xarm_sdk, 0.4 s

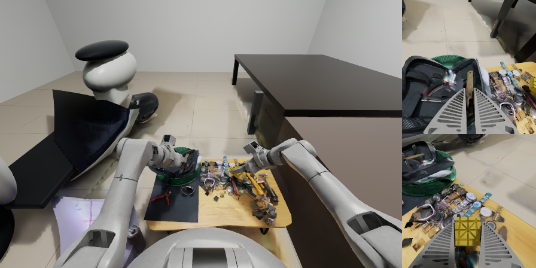R 637 -170 81, 46 40 -79, 66 -75 1, 56. L 646 118 128, 62 -29 -73, -24 -96 17, 15. Base. Camera 39 25 738, 81 0 -58, 0 -100 1
right.set_servo_cartesian([636.9, -170.2, 81.4, 179.4, -38.0, 41.9])
right.set_gripper_position(400)
left.set_servo_cartesian([645.7, 118.1, 128.2, 167.2, -41.1, -5.9])
left.set_gripper_position(108)
base.move(0.0, 0.0, 0.0)

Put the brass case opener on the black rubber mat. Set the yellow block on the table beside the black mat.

right.set_servo_cartesian([566.6, -130.1, 90.2, 179.6, -38.3, 43.3])
right.set_gripper_position(110)
left.set_servo_cartesian([578.9, 114.5, 135.4, 171.0, -41.4, -29.2])
left.set_gripper_position(0)
